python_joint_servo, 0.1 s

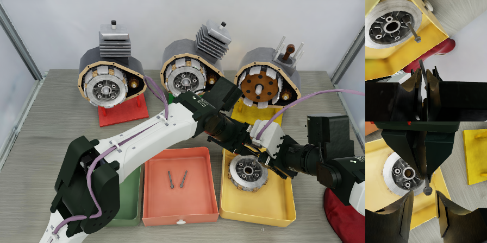R joints 7 74 48 -22 -24 -53, 330 -215 130, 55 49 -68, 82 -44 35, 31. L joints -46 138 125 -44 20 -98, 354 -179 125, 11 -62 -78, 70 -51 50, 6. Camera 4 0 709, 60 1 -80, 2 -100 0
right.servo_j([0.126, 1.285, 0.838, -0.386, -0.425, -0.921])
right.gripper.move(0.031)
left.servo_j([-0.795, 2.401, 2.188, -0.776, 0.357, -1.706])
left.gripper.move(0.006)

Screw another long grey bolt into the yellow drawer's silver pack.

right.servo_j([0.121, 1.301, 0.874, -0.415, -0.494, -0.950])
left.gripper.move(0.000)
